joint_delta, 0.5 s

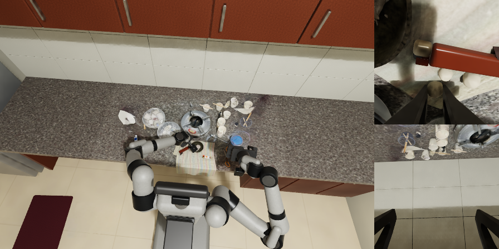R joints 51 71 127 -141 7 -66 -68, 278 -257 406, 79 1 -61, 2 100 4, 89. L joints -45 24 -71 -88 -46 18 -74, 455 40 21, 11 13 -98, -74 68 1, 17. Camera -149 -26 1298, 51 3 -86, 8 -100 1

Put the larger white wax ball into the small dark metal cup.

R500500500500500500500499 L475501499466510510472485
